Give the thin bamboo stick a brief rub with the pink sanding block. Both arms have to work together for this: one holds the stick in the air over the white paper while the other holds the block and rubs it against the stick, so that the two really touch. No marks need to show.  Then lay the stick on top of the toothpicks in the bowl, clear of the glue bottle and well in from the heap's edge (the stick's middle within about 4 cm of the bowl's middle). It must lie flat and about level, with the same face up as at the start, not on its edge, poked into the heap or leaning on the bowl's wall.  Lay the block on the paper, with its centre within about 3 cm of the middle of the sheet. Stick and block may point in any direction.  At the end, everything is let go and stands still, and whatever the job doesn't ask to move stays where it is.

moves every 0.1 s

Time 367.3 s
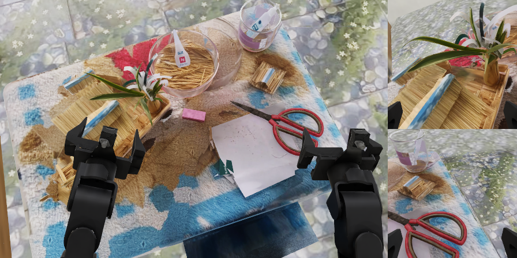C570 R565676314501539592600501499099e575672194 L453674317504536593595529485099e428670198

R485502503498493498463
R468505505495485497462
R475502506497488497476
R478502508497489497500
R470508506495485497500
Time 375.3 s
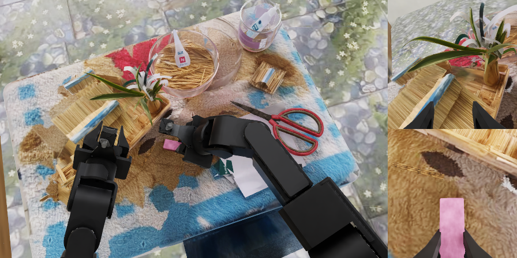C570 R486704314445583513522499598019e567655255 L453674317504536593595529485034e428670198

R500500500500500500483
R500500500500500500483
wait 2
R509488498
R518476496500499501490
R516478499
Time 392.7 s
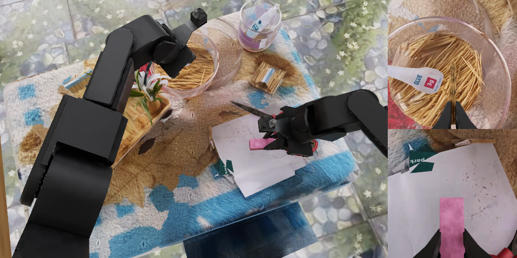C570 R535698313445583498495499600019e604628263 L490685359531592525562500421004e441631278

L504504496
L503504497
L502502498
L500502499
hold
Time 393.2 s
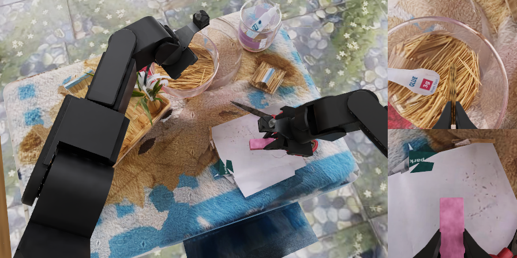C570 R535698313445583498495499600019e604628263 L491685358531592524561500421004e442631278

hold
hold
hold
R500504500 L502508501499497501496
R500508500 L504516501498494501496
R502509500 L506513499497495500496
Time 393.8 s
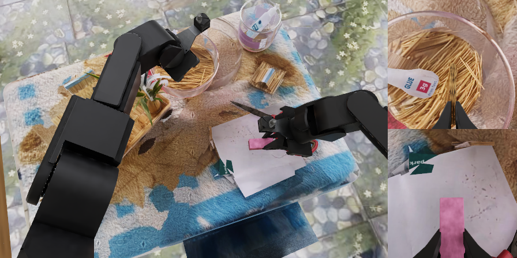C570 R535698313444583498495499600019e604628263 L492689358529593524564499423004e444631279

R502510499 L503510499
R501511500 L500509502
R500511500 L497510502
R499510499 L499507501
R500509499 L500505501
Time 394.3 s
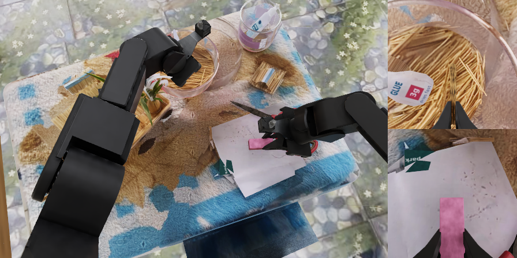C570 R535700314443582499495498600019e603629263 L492695358529593523566498425004e446630280

R501511498 L500504502
R500513498 L499504502
R500514497 L500504502
R500511497 L500502502
R501508498
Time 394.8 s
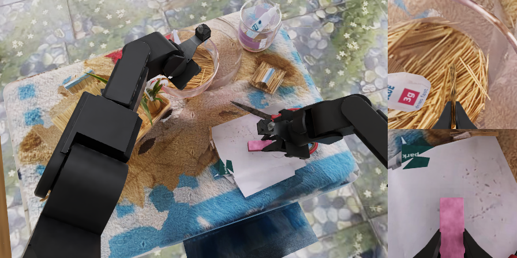C570 R535702314443582499495499600019e602629263 L492698358529593523566498425004e448628280

R501506499 L500497503
R501506499 L500497503
R500506499 L500497502
R500506499 L500498501
R500503499 L501498501
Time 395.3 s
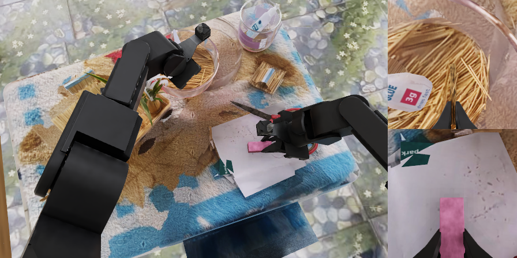C570 R535704313444583498495499600019e602630263 L492697358529593523566498425004e448628281

hold
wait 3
R500500500500500500523 L500499501501500500514
R500500501500500500523 L500500500500500500512
R500500500500500500520 L499500500500500500509
L498502500
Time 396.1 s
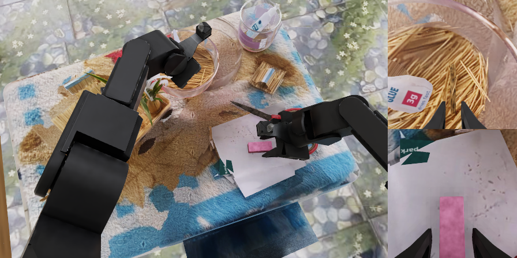C570 R535704313444583498495499600040e602629263 L493697359529593524566499424015e447628280

L499502499
L498502499
hold
R502484500 L498485500
R504470500 L499469500
R505460502 L504456505503501497500
R513457506 L500455506503500498500
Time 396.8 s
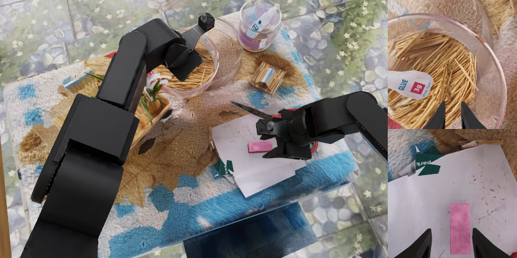C570 R535696311445583495494502600040e604628263 L493686358528594522565499424015e445631279

R511470508 L499472504503500498500
R506485506 L500489502503500498500
R504496502 L498502498
R504497501 L496505497
R504496501 L496502499
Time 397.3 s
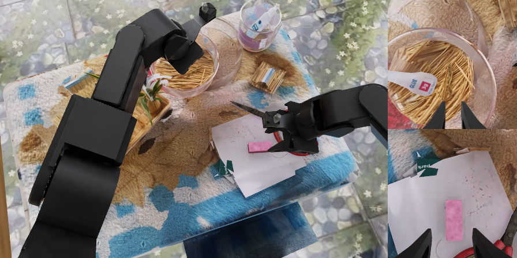C570 R536691313445583497494500600040e607626262 L494681359529593524564500423015e444631278

R504497502 L496501500
R504499501 L497501500
R502499501
hold
hold
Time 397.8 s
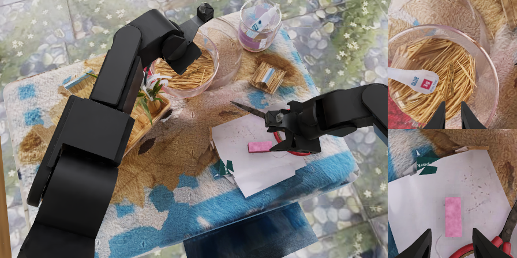C570 R537691313445583497495500600040e608625262 L493681359529593524565500424015e444631278

hold
hold
hold
hold
hold
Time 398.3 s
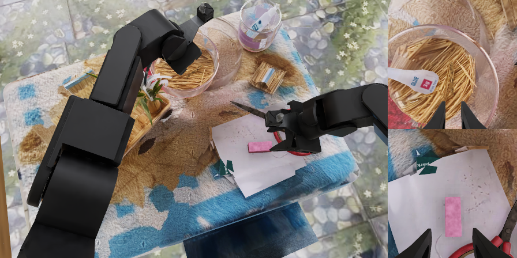C570 R537691313445583497495500600040e608625262 L493681359529593524565500424015e444631278

hold
hold
hold
hold
hold
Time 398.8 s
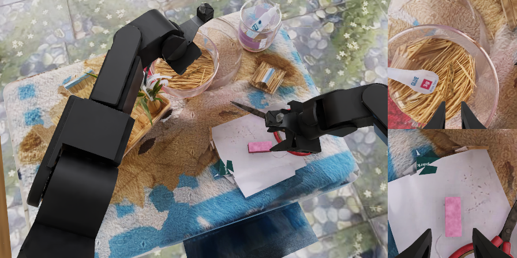C570 R537691313445583497495500600040e608625262 L493681359529593524565500424015e444631278

done
